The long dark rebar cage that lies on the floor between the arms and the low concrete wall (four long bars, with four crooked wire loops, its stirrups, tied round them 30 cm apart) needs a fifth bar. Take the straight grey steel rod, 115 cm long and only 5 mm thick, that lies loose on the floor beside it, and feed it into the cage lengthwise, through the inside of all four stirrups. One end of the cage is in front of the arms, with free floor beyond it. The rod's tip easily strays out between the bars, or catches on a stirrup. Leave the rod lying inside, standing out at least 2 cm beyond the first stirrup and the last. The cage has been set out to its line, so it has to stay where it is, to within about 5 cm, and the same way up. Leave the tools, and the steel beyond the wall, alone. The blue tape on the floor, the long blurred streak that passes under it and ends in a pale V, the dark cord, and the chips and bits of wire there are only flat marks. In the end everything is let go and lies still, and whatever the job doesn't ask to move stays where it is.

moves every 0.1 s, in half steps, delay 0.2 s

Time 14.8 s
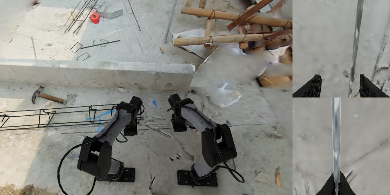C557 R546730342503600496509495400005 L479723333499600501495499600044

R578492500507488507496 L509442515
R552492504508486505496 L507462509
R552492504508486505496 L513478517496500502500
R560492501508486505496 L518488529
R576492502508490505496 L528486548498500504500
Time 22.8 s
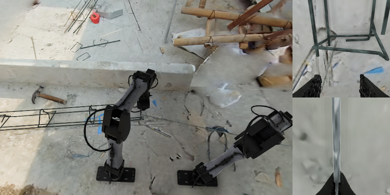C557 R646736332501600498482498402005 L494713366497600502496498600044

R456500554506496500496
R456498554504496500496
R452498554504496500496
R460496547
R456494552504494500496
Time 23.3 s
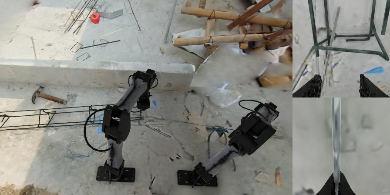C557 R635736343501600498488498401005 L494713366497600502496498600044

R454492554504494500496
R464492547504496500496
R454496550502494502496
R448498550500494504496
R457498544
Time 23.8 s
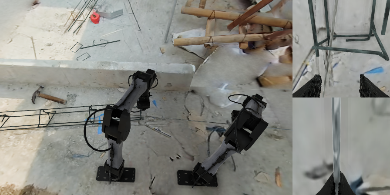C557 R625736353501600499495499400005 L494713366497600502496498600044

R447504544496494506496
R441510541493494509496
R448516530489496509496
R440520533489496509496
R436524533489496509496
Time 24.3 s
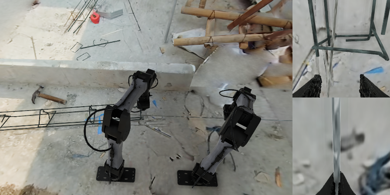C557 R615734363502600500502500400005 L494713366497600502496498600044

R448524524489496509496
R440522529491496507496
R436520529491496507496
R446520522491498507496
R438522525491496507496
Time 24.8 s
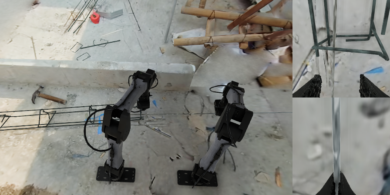C557 R604734370502600500506500400005 L494713366497600502496498600044

R434522525488498505496
R443524519488498505496
R435524513488498505496
R428526504488500505496
R442526499488502505496
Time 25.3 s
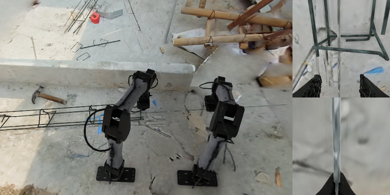C557 R591734376501600500512500401005 L494713366497600502496498600044

R431524495490504505496
R427520492492506503496
R441520489492506503496
R433510493498504502496
R430498502504506502496
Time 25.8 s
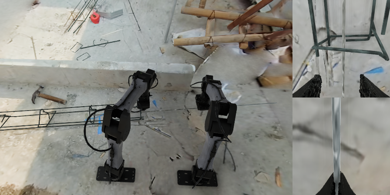C557 R577736377501600498513498401005 L494713366497600502496498600044

R438494503506506502496
R430490504506506502496 L482502505500500500490
R426490502504506502496 L463506511502498500490
R428494498502506502496 L453508514504498500494
R423498490498506502496 L445512520506498498500
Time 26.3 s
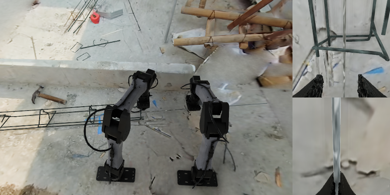C557 R564736377501600499512499401005 L493714366496600501495499600035

R420500484496506500496 L446512524510500495500
R428500484494506500496 L452508526514500495500
R424500482494506500496 L470518523513502493500
R424500482492506499496 L488530523515506493500
R432500483492506499496 L498532520513508493500
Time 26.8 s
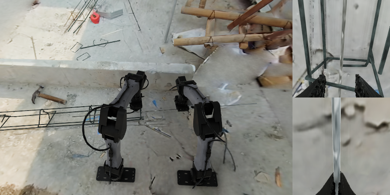C557 R547736376501600499513499401005 L482721367496600499490501599035

R435500489492506499496 L502532520513506491500
R445506492492506497496 L502526522513506491500
R453510492492506497496 L504524520511506491500
R461518491490504497496 L506518520511506491500
R473522490490504495496 L506512520509504491500
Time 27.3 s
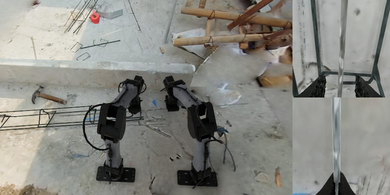C557 R533732375500600502512502401005 L481730367497600500492499600035

R479522494490502495496 L503512514505504492500
R484520495492502497496 L503510510503504492500
R486520497492500497496 L502514504501504492500
R488520497492498497496 L504516500499504492500
R486518499492498497496 L504516500499504492500
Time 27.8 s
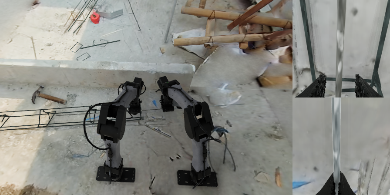C557 R527732374500600502512502401005 L481733368497600503492497600035

R484520499494498496496 L504516502499504492500
R484520499494498496496 L502514502499504492500
R490520499492498497496 L504510504500502494500
R496520500492500497496 L504506506500502494500
R498520500492500497496 L506504505500502494500
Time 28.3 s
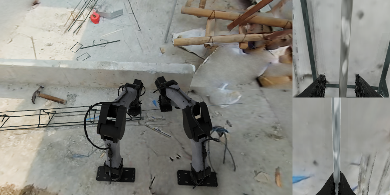C557 R525732374500600503513503401005 L480736366497600502493498600035

R500520498492500497496 L506504505499502492500
R500522498492500497496 L506504505499502492500
R500520498492500497496 L506504505499502492500
R500522498492500497496 L506504505499502492500
R500522498492500497496 L506504505499502492500
R500520498492500497496 L504504506500504494500
R500520498492500497496 L504504506500504496500
R500522498492500497496 L504504506
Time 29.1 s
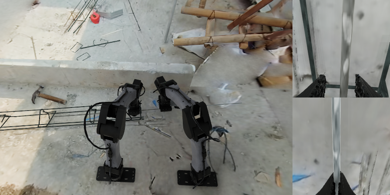C557 R525732375500600503513503401005 L480736367498600502492498600035

R500520498492500497496 L504504506
R500520498492500497496 L504504506
R498528500492500497496 L504504506
R496532500492500499496 L504504504
R494538500494500498496 L504504504
R492538503494500498496 L502502504
R494542498492498499496 L502502504
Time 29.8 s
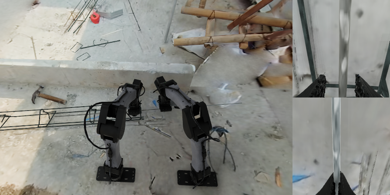C557 R525732375500600503513503401005 L480736367499600502494498600035

R495546492490498499496
R495546490490498499496
R497544490492498497496
R497540492492498497496
R498538494492498497496
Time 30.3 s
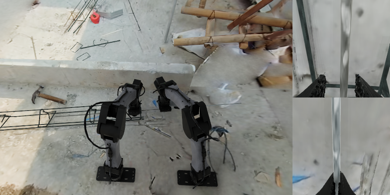C557 R524733375500600503513503401005 L480736367499600501494499600035

R498536496492500499496
R500536496492500499496 L500498504
R500536496492500499496 L500496504
R500536496492500499496 L500498504
R502536494492500497496 L500496504
R502536494492500497496 L500496502
R502536494490500497496 L500496502
R500536494490500499496 L500496504
R500536494490500499496 L500496502
R500534494492500497496 L500496502
R502534494492500497496 L500474502
R502536494492500497496 L500452500502500498500
R500536494490500499496 L500454500502500498466
R502534494490500499496 L497464490500500500466
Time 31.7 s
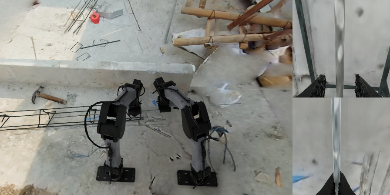C557 R524734375500600503513503401005 L481735368500600503494497600035

R501534492490498497496 L497474484498500500487
R503536490488496497496 L497474488
R503536490488498497496 L497474488
R503536490488498497496 L497474488
R503536490488498497540 L497474488
R503536490488498497540 L495474488
R503536490488498497532 L497476490
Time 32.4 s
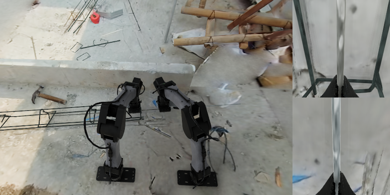C557 R523734375500600504512504401018 L481734368501600502494498600004

R503530490490498497507 L498478494
R504518494494498496500 L498482496
R504504496 L498482498
L498482498
L500484500
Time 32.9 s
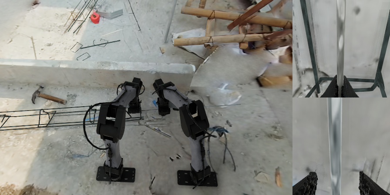C557 R523738374501600500512500401049 L481733367500600501494499600004

L490492501506500500497
L478496504510500499497
R500502500498498502500 L468508503510500501497
R498502502498498504500 L462522501508502501497
R498504504498498506500 L450526500506504504497
R503506508498500506500 L438520501508506503497
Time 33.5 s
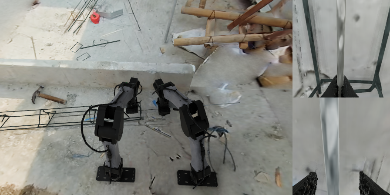C557 R523738374501600500513500401049 L477733366502600502493498600004

R503506508 L424510502508506503497
R503506508 L418502505510506503497
R503504508 L418500505508508503497
R505502510 L418504501506510505497
R505502510 L418504499506510505497
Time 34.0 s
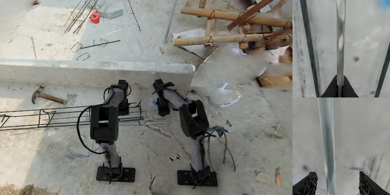C557 R522739374499600498514498401049 L462735365502600502492498600004

R503502510 L413504497504510506497
R503500510 L432502499506510505497
R503500510 L431506495502510504497
R503500510 L429510494500510504497
R503500510 L433512495498508504497
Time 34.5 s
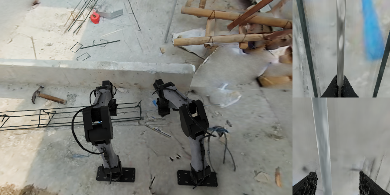C557 R523739374499600498514498401049 L446735364501600502493498600004

R503500510 L436514497498506504497
R503500510 L446514500498506504497
R503500510 L450516502496506502497
R501500508 L454520502496504502497
R501500508 L464520503494504502497
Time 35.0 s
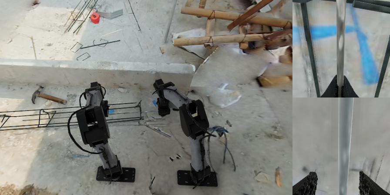C557 R523739374498600498513498401049 L434734362501600503494497600004

R501500508 L472520502494504502497
R501500508 L476518504
R501500508 L476518502496502502497
R501498508 L476518500
R501500508 L476518502496498502497
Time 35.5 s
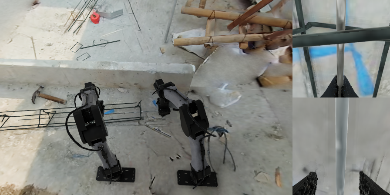C557 R523739374498600498513498401049 L429735362501600503494497600004

R499500508 L476518504
R498500506 L482518503
R498498506 L486518505
R498498506 L492518505
R498498506 L492518505
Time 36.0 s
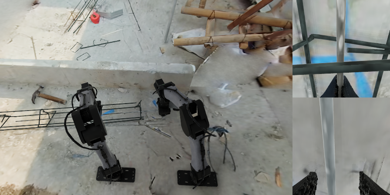C557 R523739374498600498513498401049 L426735362501600503493497600004

R498498506 L494518502
R498498506 L494518502
R498498506 L494518502
R498498506 L494518502
R498498504 L492518503
R498498504 L492516505
L492508505
L493502507
L493502507
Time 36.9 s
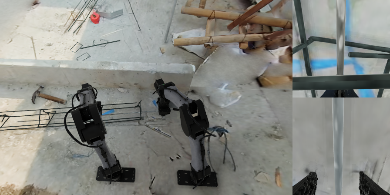C557 R523739375498600499513499401049 L426737362502600501493499600004

L492502505
L492504505
L492504505
L492502505
L492502505
L492502505
L492504505
L492504505
L494504502
L494504502
R500500500500500500460 L494504502
R500500500500500500460 L494504502
R500500500500500500470 L494504502
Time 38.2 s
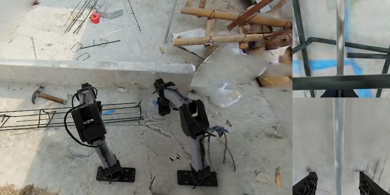C557 R523739375498600499513499401030 L426737362501600502493498600004

R500500500500500500490 L494504502
L494504502
L496504502
L496504502
L496502502500500504527
L494502502500500504527
L496502502500500504518
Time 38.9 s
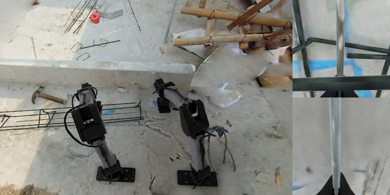C557 R523739375498600499514499401004 L425737362501600502493498600011

L496502502
L496502502
L496502502
L496502502
L498502504
L514500505
L533498505502496502500
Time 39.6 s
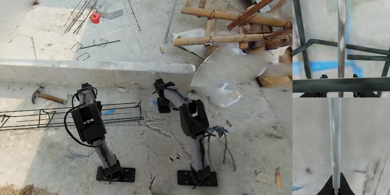C557 R523739375498600499514499401004 L425737362500600501493499600030

L549496510506494502500
L565496515508492503500
L580494516510490501500
L586486519512488501500
L570482516512488501500
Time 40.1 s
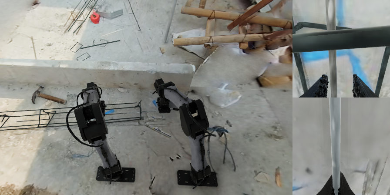C557 R523739375498600499514499401004 L433739364499600502494498600030

L573484512510488501500
L579488504506488500500
L576490500506490500500
L582490501506492498500
L582490501504490498500
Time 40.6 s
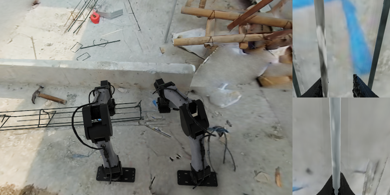C557 R523739375498600499513499401004 L448738368498600505493495600030

L574492502504490498500
L580494500502490498500
L584496497498490498500
L574496496498492498500
L580496496494492498500
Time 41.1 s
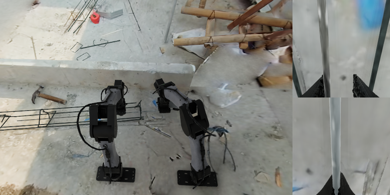C557 R523739375498600499513499401004 L463738369499600505492495600030

L579500490490492499500
L563504483488492501500
L555504482490496501500
L543502483490496501500
L529502484490496501500
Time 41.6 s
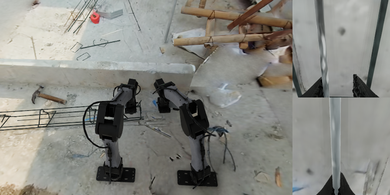C557 R523739375498600499513499401004 L477738371500600506494494600030

L518502480490496501500
L510502477490496501470
L506502477490496501470
R502500494 L507502485494496500489
R503500490 L505502492496494500500
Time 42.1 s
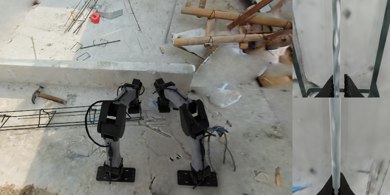C557 R523739376498600501512501401004 L480738370499600504494496600005

R503500490 L505502492496494500500
R501500490 L505502492496494500500
R501500490496498498540 L507502491496494500496
R503500490496498498540 L505502492496494500496
R503500492496498498532 L505502492
R503500492496500498508 L505500492
R503500492 L505500492
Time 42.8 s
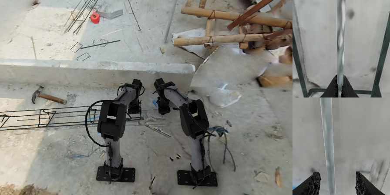C557 R523739376498600500512501401045 L480738369499600504493496600005

R503500492 L505500492
R503500492 L505500492
R501500492 L503500492
R502500494 L487496489498504500496
R502500496 L473492484
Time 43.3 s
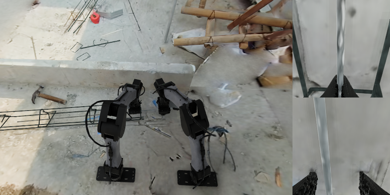C557 R523739376498600500512500401049 L481738369499600504492496600005

R509478491496500498500 L460492481498506498496
R515456483492502497500 L450490478498506498496
R517432485494502496500 L448490474
R519414486496502496500 L454486474500502496496
R527406482 L470482478
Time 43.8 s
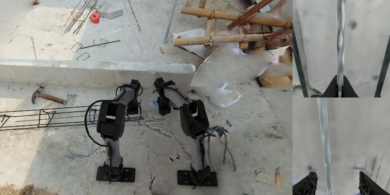C557 R523735375499600497512497401049 L475739368499600501492499600005

R534400475 L483482483
R547404460500502498500 L491484487502506496496
R554416449 L495486486502506496496
R552432448 L495484486
R548452448 L495484486
